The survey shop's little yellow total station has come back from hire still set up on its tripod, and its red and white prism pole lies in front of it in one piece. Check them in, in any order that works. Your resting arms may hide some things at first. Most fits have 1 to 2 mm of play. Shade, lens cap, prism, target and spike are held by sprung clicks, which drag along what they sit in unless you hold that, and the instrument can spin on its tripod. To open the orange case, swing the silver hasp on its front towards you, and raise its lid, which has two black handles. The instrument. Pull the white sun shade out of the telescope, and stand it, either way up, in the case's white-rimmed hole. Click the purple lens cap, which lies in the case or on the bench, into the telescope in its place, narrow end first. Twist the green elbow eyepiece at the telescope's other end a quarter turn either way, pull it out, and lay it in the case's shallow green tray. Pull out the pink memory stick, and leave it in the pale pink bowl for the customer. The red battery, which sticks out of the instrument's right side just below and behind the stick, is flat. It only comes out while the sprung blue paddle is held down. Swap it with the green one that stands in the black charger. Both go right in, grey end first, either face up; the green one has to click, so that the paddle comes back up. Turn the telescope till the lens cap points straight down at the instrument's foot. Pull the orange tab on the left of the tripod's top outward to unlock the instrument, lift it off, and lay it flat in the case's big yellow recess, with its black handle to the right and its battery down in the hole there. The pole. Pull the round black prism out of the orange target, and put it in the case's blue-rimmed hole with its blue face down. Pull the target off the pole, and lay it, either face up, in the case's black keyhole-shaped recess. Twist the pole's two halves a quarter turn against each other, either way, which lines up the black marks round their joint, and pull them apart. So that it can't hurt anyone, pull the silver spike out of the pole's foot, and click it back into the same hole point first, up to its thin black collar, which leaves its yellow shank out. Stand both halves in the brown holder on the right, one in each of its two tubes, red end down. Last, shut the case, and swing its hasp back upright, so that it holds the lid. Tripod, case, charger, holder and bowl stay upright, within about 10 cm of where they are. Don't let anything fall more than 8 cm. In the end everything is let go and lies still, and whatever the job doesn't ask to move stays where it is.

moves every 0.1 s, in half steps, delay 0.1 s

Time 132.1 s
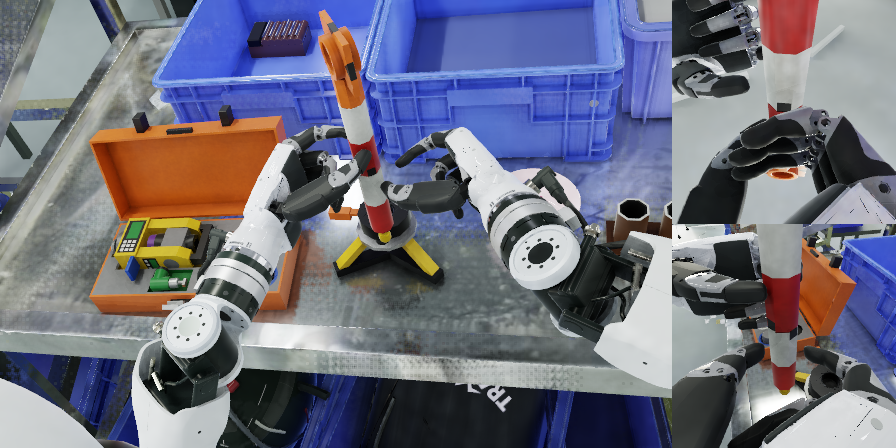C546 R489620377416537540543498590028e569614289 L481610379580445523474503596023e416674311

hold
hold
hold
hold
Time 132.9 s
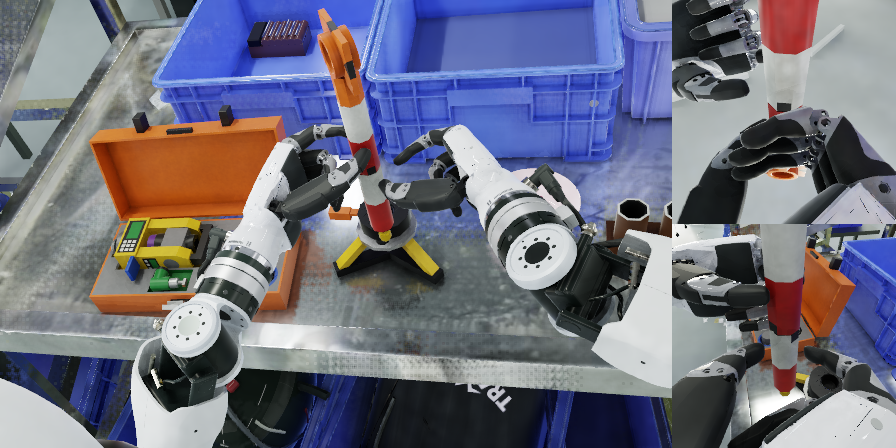C546 R488619377417538541543497590028e569614289 L481610379580445523474502596023e414674312

hold
R486508509
R471514515
R465514516
R469512512 Le475492513
R484508507 Le475492513
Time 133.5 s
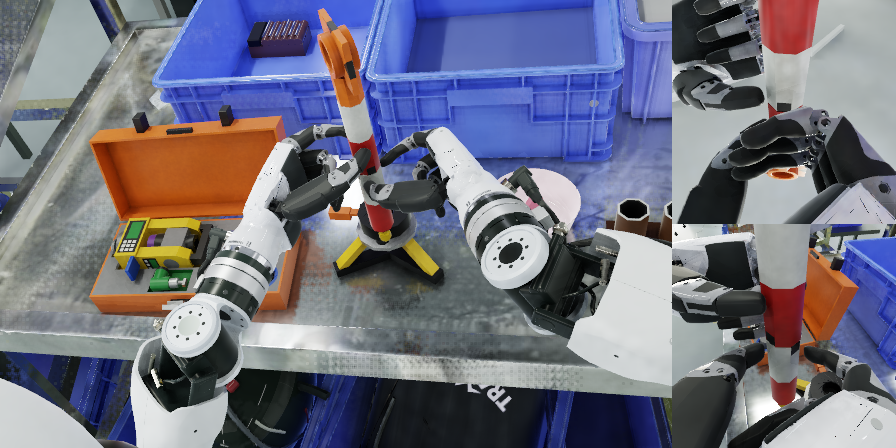C546 R484621379417538541543497590028e566614293 L481610379580445523474502596023e414674312

R494504502
R500502502498502502468
R500502502500502502468
R500500502500500500483
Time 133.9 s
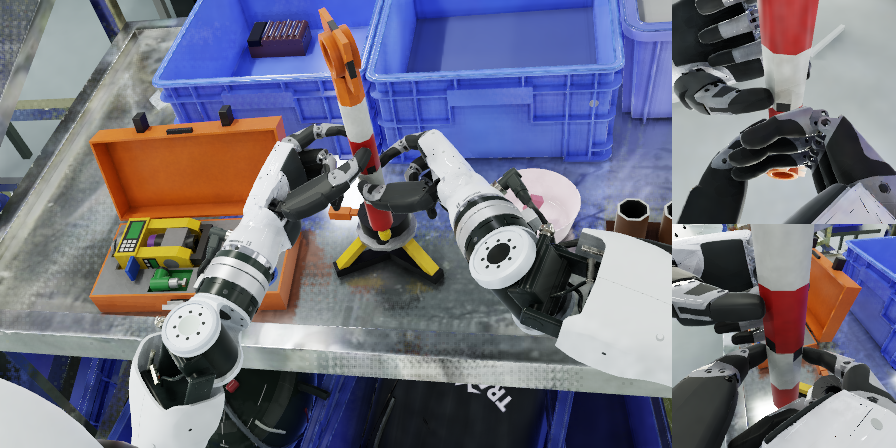C546 R482622380417537541543498590023e565615295 L481610379580445523473502596023e412673314

R502500500500500500483
R502500500500500500483
R502500500500482500490 L500500500500518500490
R502500502500464500490 L500500500500536500490
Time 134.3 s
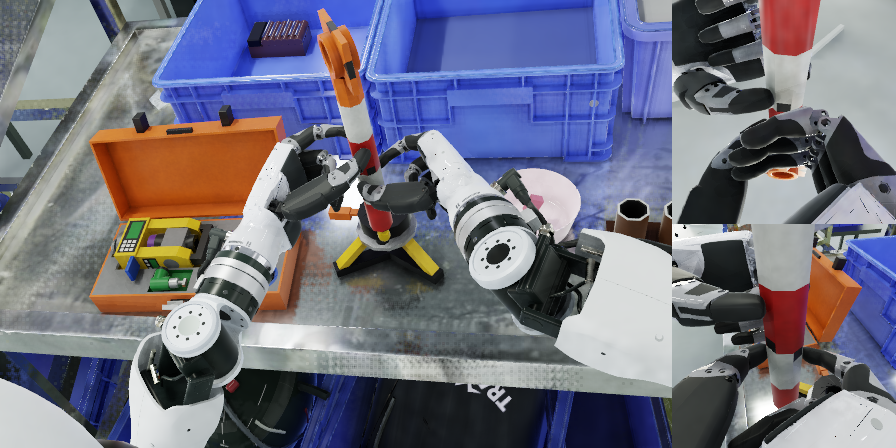C546 R482622380417538541543498590023e565615295 L481610379580445523473503596023e411673314

R506500502498460502490 L498502500500544502490
R506498502498460502490 L498500502502542502490e406456535
R504498502498458500490 L498500502502542502490e413450532
R504500504498458500490 L496502504502542504490
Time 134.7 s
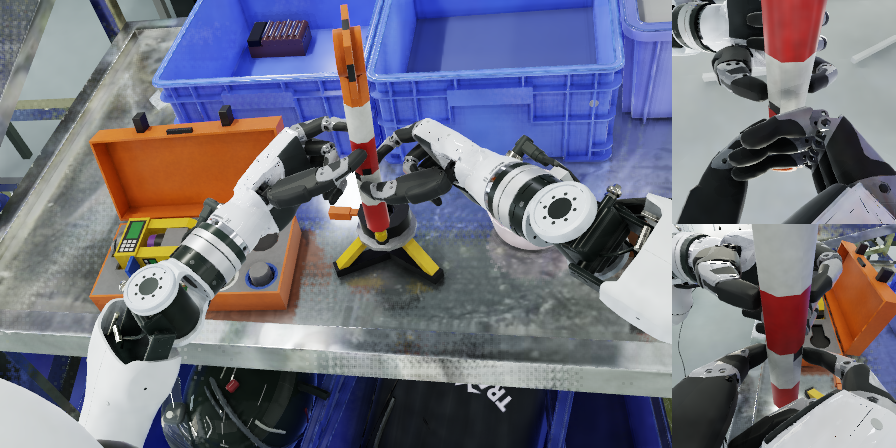C546 R482622380408538512512498599023e566615293 L480610379583444496506502600023e395666320

R502498506500460500490 L494500506502540502490
R500498506500460500490 L494500508500540502490
R500498506500458500490 L494500508500540502490
R498496508500458500490 L494498510500540502490
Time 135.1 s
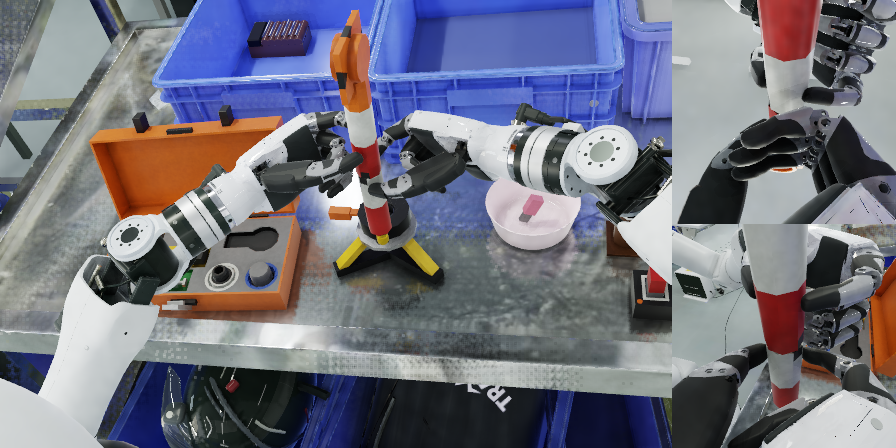C546 R483622379409538482480499598023e562615298 L480610379578445469537501593023e388657325

R496498508500478500490 L496498510500522502490
R494496508 L496496508
R498500502 L500494500
R500504502 L500492500
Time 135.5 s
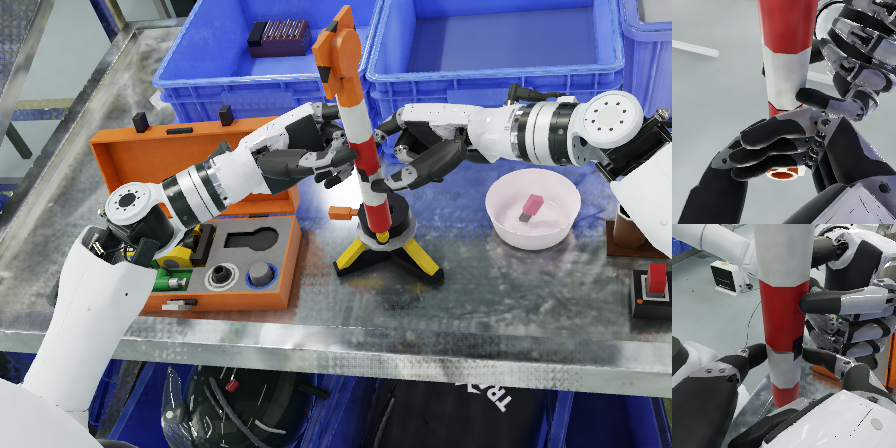C546 R483622380412538470467499594023e556616304 L479610380574446459549501587023e388651328

R500510500 L500488500
R500516500 L500484500
R500518500e500518502 L498480500
R500518500e500520502 L498480500
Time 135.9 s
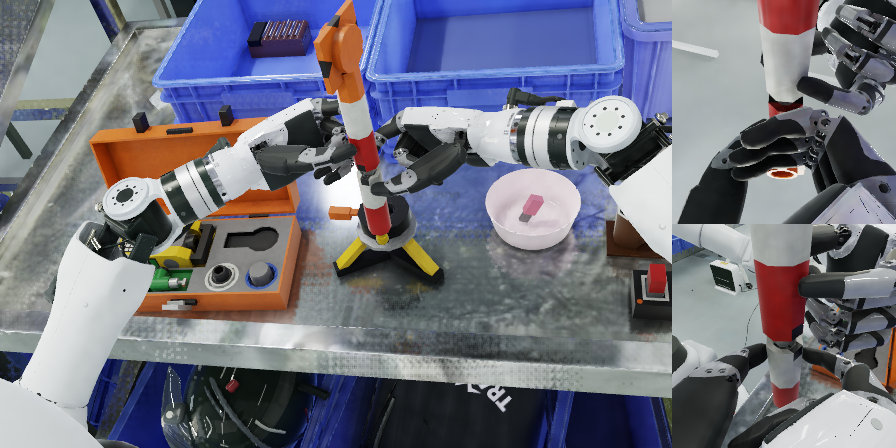C546 R483624381412538470467498594023e556617304 L479608380574446459549501587023e388650328

R500518500 L498488500
R500510500 L498494500
hold
hold
